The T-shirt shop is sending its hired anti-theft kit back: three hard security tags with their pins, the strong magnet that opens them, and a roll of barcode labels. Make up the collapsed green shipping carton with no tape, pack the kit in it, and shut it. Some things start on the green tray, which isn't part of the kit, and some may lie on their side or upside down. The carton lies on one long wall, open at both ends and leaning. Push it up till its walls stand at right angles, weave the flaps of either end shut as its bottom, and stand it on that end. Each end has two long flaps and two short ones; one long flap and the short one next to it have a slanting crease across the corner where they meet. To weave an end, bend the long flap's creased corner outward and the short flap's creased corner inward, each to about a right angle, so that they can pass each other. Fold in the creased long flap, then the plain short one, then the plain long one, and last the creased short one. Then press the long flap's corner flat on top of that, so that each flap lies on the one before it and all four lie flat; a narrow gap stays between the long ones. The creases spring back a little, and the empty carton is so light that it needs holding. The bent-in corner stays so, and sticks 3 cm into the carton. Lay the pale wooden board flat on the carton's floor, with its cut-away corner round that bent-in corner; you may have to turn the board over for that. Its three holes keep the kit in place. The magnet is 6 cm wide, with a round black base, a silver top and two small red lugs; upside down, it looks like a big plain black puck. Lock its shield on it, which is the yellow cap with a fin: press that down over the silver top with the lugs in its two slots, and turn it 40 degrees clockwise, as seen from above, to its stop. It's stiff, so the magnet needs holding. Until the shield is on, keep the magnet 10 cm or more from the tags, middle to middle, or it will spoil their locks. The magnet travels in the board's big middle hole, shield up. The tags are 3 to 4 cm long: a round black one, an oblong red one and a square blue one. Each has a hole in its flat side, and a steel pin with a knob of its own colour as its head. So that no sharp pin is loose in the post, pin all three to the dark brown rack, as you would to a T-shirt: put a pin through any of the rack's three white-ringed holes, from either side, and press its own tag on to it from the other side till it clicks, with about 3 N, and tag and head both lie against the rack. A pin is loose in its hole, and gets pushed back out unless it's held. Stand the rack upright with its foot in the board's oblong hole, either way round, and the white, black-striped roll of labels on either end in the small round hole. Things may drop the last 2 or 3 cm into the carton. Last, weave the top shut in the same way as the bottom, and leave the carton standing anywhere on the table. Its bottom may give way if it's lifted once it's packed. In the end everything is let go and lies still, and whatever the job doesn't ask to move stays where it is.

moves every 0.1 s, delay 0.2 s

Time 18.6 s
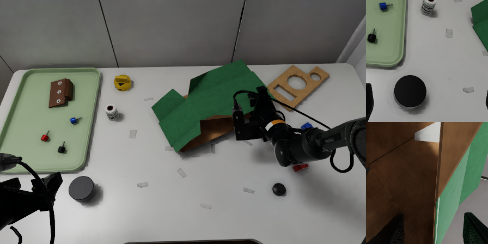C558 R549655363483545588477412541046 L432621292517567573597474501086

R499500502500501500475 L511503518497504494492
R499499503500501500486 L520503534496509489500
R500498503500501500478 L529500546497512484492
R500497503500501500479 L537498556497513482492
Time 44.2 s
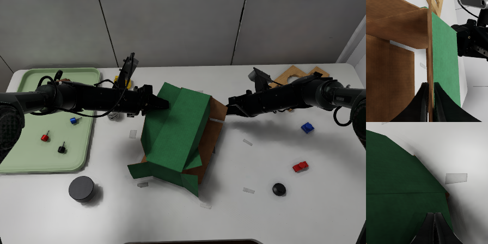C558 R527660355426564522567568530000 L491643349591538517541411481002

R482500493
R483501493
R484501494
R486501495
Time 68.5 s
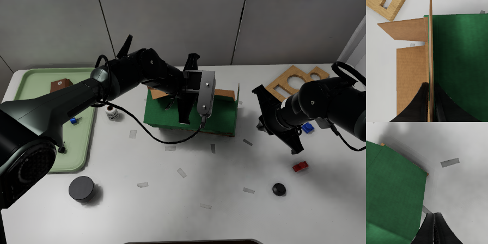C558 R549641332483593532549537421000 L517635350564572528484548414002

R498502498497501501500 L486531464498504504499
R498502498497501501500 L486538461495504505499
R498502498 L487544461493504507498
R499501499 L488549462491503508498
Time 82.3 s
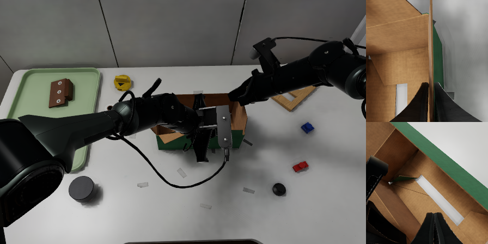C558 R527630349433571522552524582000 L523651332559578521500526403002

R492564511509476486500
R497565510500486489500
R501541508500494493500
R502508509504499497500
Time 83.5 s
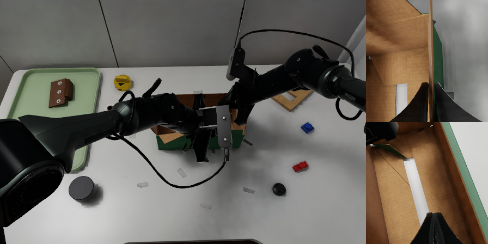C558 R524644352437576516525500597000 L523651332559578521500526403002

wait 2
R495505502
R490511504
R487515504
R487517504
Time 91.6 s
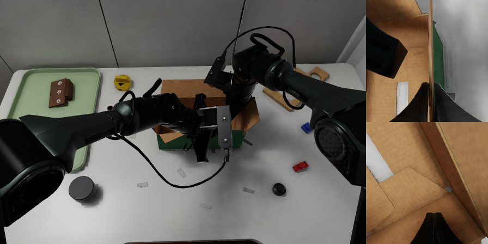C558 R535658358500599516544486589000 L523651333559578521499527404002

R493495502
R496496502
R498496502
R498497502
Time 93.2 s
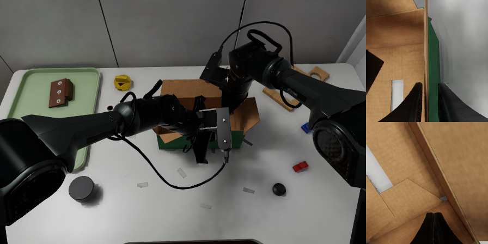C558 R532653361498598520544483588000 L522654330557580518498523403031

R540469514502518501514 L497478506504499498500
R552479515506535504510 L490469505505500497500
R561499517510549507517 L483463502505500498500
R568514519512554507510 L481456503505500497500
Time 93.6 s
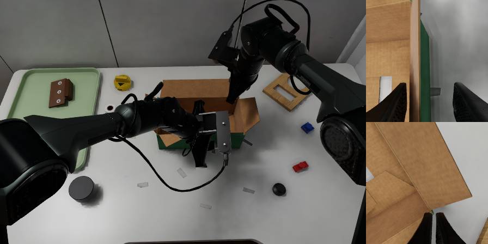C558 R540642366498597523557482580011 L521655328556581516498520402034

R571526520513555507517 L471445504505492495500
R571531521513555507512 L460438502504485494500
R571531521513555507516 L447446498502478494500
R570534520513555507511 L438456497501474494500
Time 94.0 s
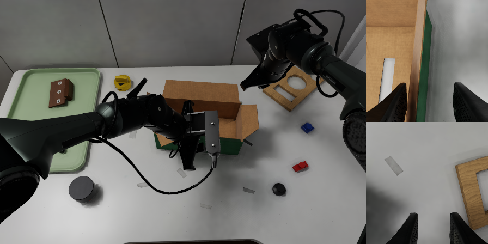C558 R562646373508593535594481529030 L511646324555582516503517402034

R571537518512555507508 L433464496501472494500
R571538517512554507500 L432466497502471494500
R571536518513554507500 L433466498503471494500
R571533519514554507500 L432466498503471494500
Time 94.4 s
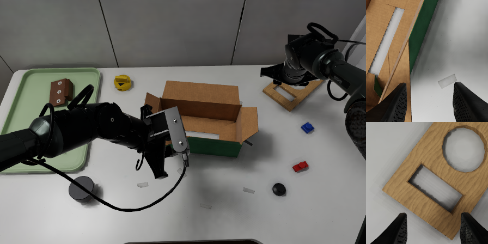C558 R584656380524589539593490466042 L489640317549584524530510405034

R549522512509537504500 L432467498503472494500
R527514503503519501500 L431468495502472494500
R511507497499506499500 L431469493502472495500
R504505496498501498500 L431470492502473496500
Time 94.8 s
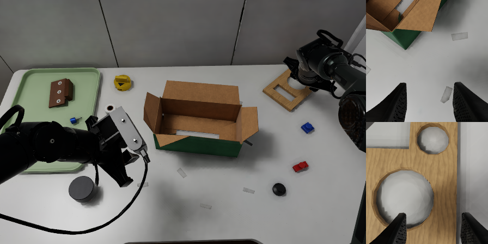C558 R601663386535586537568504426042 L466635311542584535559504420034

R504505496497501498500 L430472491502473497500
R504505495497500498500 L429472490501473497500
R503505496497500498500 L453477495503482498500
R502504497 L478480501506492499500
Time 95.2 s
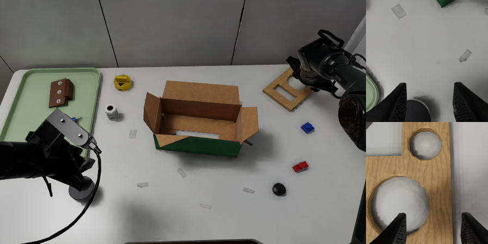C558 R601663386536586536567503426042 L442631305531586541582497443034

R501504497 L495483506508499500500
R500502499 L498483508509500500500
L499483509509500500500
L499483509509500500500
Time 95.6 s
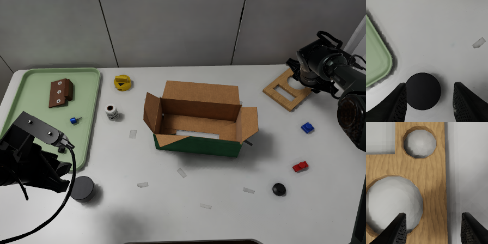C558 R602664385537586535567501426042 L437630303529586541586495449034

L499486508507500500500
L498489508506500501500
L499491507504499501500
L499494505
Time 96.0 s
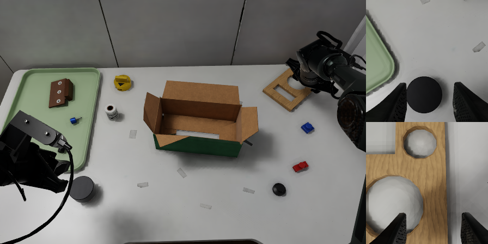C558 R602664385537586535567501426042 L437627304529584545586498448034

L499498502
hold
hold
hold
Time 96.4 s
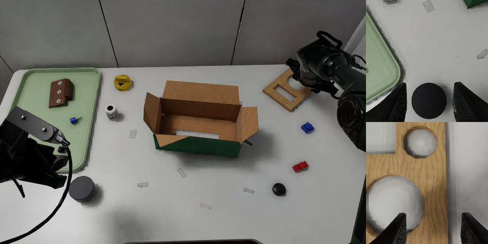C558 R602664385537586535567501426042 L437625305529583548586499449034

hold
R503508502
R505514503
R507517504
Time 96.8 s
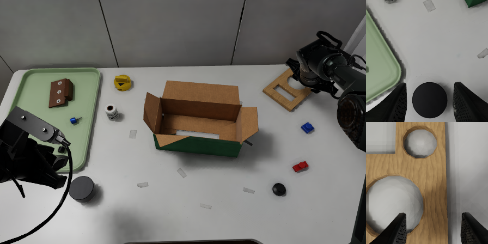C558 R602665385537586534567501426042 L437626305528583548586500449034

R508515505
R508510507
R507507507502500501500
R506505507502500501493
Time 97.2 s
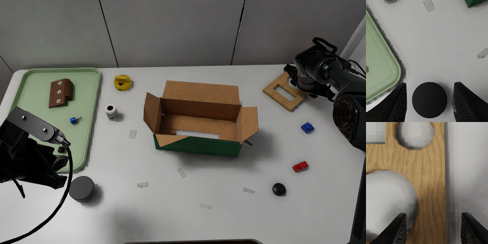C558 R603671385538587532567498426042 L437626305528583548586500449034

R506504507502500501493
R506505507502500501495
R505506507
R504504506502500501477
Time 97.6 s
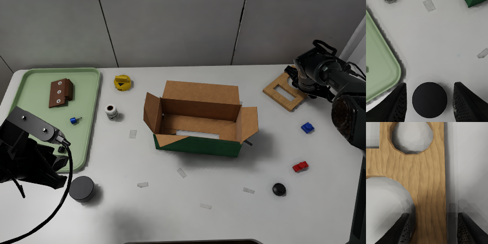C558 R604674386538587532567499425036 L437626305528583548586500449034

R503501505502499500478
R503500503501500500487
R502500503501500501487
R502500503501500501487
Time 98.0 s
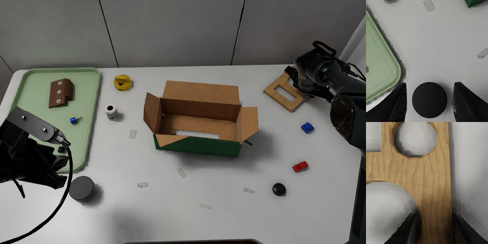C558 R605675387538587532567499425027 L437626305528583548586500449034

R502500503
R502500502
R502500501
hold
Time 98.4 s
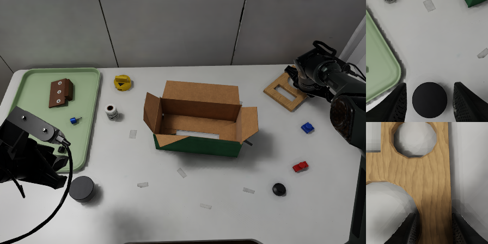C558 R605675387538587533567499426027 L437626305528583548586500449034

hold
hold
hold
hold
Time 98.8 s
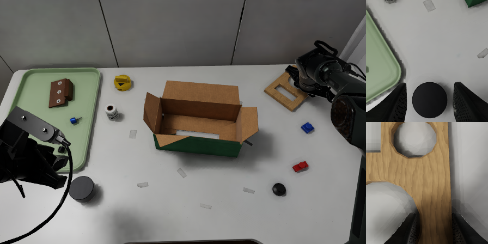C558 R606675387537587533567500426027 L437626305528583548586500449034

hold
R497486499
R495472497
R485461493494482502490
R477452490489463503490
R469461492488448503490
R466474494489442504490
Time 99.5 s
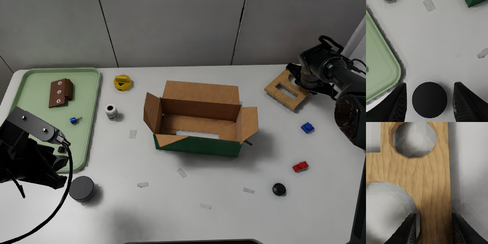C558 R602667386529590533577498436027 L437626305528583548586500449034

R463486497493441503490
R461492499497440503490
R461495504503439503490
R461499508508439503490
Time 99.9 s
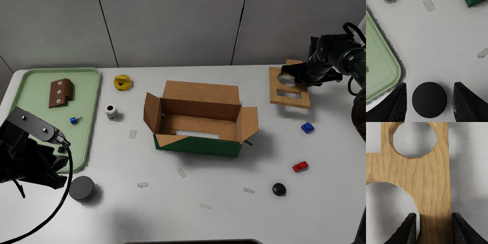C558 R591663386501594534600500496027 L437626305528583548586500449034

R463512513513440503490
R465525515516441503490
R475527511512460502490
R484522506507479502490
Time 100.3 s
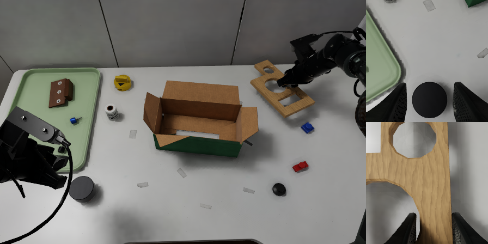C558 R580667389472589535581502559027 L437626305528583548586500449034

R491512503503493501490
R495505505502498501490
R497500504
R496499502
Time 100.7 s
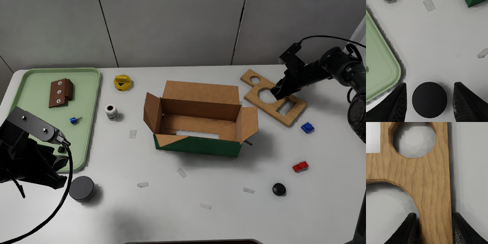C558 R576674390464587534569500572027 L437626305528583548586500449034

R496499501501499500517
R497499501501499500517
R496499501500499500513
R496499500
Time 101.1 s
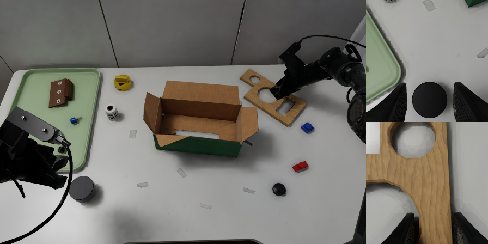C558 R576674391464587535569500573041 L437626305528583548586500449034

R497499500
R498500499
R498500498
R498500498
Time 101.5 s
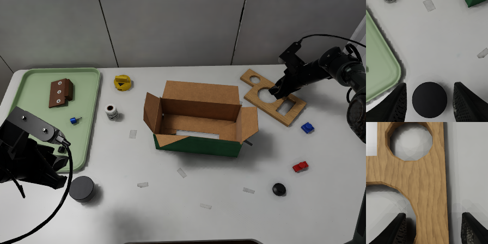C558 R576674391464586535569499573043 L437626305528583548586500449034

R498500499
hold
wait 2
R507483490
R514464481
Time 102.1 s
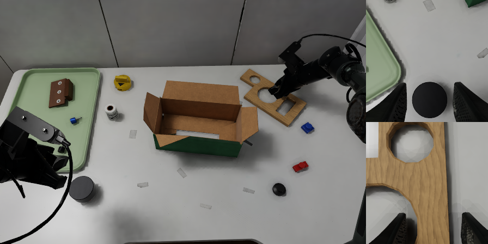C558 R576674391464586535569499573043 L437626305528583548586500449034

R512466479496518500500
R510476483492536501500
R504490486489550501500
R499498488488554501500
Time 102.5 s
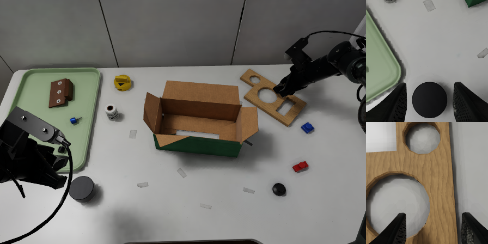C558 R579665385468588535579504562043 L437626305528583548586500449034

R497498487489555501500
R498497487489556501500
R499496487489556500500
R498496485488556500500
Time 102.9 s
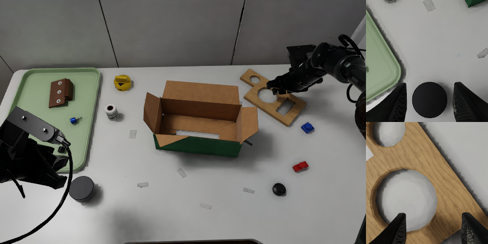C558 R577666380490594532599509505043 L437626305528583548586500449034

R498496485488556500500
R498499483487556501500
R500501487491538500500
R502502491495520499500
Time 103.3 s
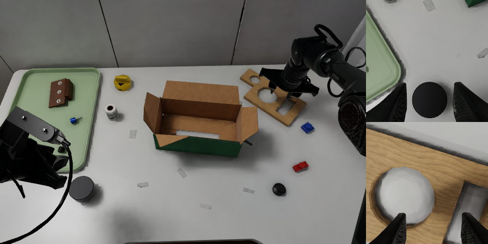C558 R576664375508598520583505445043 L437626305528583548586500449034

R503501496498506499500
R503501500
R503500501
R503500501
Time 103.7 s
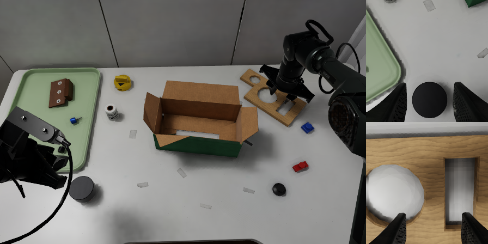C558 R576664373511599513572501431043 L437626305528583548586500449034

R503500501
R502500501
hold
hold
hold
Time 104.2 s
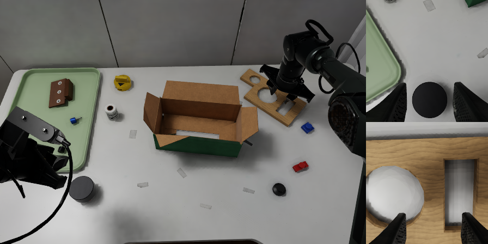C558 R576665373512598513573501431043 L437626305528583548586500449034

R502509502
R503515504500499500500
R504519504
R504517506
R504513506501498500500
R503510505
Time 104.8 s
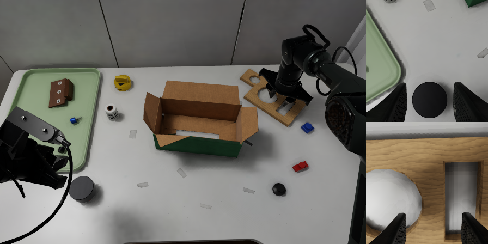C558 R577670373512599512573500431043 L437626305528583548586500449034

R503508505501498500491
R502508505502498500491
R502508504502499500495
R502508504
